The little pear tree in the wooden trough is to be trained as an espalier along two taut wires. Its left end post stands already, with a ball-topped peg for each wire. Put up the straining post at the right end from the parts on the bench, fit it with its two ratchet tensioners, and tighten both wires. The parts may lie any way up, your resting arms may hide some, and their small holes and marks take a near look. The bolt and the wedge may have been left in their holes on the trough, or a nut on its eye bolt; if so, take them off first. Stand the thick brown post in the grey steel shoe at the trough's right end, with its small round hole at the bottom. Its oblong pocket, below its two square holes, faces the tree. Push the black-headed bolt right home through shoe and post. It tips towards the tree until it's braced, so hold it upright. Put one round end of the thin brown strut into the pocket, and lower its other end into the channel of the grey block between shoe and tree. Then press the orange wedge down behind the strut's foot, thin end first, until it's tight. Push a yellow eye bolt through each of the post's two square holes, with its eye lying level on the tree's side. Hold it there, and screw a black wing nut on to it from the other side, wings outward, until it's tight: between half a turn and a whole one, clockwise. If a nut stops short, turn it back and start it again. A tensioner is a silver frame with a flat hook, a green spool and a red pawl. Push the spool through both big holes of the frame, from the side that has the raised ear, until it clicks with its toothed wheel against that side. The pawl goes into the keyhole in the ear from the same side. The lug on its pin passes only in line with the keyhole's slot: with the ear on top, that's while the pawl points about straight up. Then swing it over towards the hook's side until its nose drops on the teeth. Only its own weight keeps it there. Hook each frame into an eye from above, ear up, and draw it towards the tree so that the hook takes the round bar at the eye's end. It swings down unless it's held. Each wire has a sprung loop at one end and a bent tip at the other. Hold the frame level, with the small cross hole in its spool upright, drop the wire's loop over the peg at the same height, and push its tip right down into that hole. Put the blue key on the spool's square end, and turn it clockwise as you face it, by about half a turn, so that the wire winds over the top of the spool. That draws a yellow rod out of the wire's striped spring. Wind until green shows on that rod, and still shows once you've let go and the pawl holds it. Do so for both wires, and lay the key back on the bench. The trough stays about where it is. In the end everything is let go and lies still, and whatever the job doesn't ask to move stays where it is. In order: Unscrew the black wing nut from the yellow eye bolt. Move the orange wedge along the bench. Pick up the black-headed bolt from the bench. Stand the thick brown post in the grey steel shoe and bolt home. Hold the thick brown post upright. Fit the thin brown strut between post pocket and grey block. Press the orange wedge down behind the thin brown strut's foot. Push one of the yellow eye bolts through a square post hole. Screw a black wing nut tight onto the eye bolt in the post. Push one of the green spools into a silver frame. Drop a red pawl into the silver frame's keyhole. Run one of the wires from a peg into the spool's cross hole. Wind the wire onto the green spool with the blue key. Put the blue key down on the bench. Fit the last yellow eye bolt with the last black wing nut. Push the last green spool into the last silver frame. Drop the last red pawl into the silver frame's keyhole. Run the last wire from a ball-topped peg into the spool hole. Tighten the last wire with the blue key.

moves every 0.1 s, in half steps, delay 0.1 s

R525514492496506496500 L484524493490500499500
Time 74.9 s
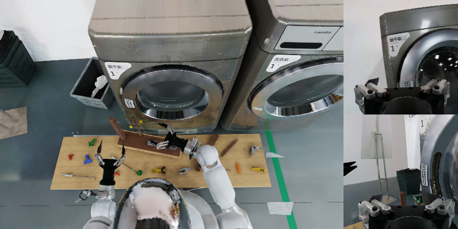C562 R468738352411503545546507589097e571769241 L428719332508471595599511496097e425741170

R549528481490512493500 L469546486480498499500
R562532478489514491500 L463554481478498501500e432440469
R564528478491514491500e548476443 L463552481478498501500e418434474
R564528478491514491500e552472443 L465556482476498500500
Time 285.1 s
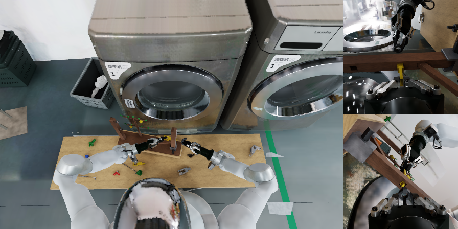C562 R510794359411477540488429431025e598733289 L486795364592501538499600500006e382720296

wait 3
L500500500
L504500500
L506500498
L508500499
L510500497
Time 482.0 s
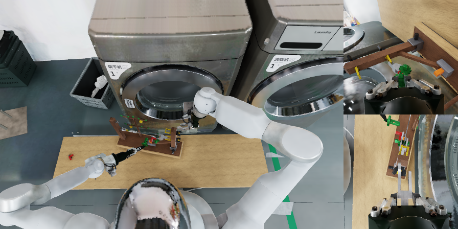C562 R516748362481598508500492600030e595649299 L455786347580532551459591506012e353699260

R429512509497508518490 L542444495496496474490
R433512506497506516490e479506521 L541448493498498476490
R435514510499506516490e479504521 L538446495496496476490e501514492
R435522508497506516490 L538440495494494472490e501516492
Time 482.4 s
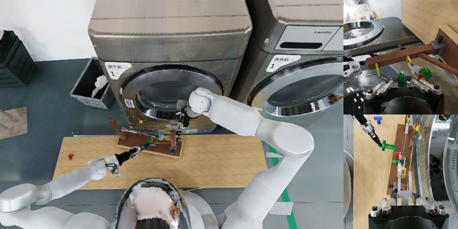C562 R503750363470595508507494600030e592651302 L462777347582521553474597502012e353699260

R450522503497506514490 L532448494496496476490
R448522504499506514490 L526456494495498478490
R446524504499506514490e475502518 L526456496495496478490
R460520501497502510490e469482512 L520470495497498484490
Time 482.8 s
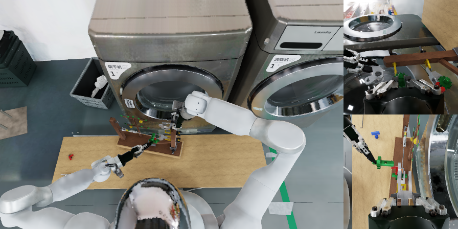C562 R490755363459591508513497599030e589655306 L468766346583507556493600497012e353702259

R478522505500502504490 L514480495499500490490
R478526507500504506490 L510486499499500492490
R476526500498502506490e477494512 L510486499500500494490
R482512503e472476506 L508490499
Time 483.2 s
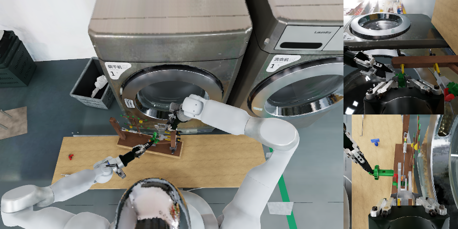C562 R486759364456589508515499599030e586655309 L470763346583503556498600496012e354702260

R492514503502500500490 L504494498
R490516501 L502496500
R490516499498500504490e480486505
R488512499e474480504
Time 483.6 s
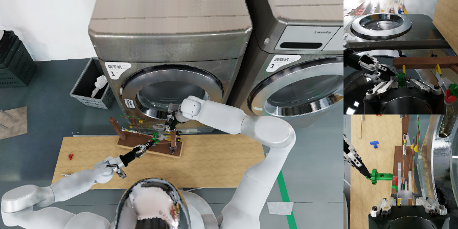C562 R483762364453588507515500599030e582653310 L470763345583503556499600496012e354702260

R498512504
R492512501500502502490
R490510501
R492506499e486490501
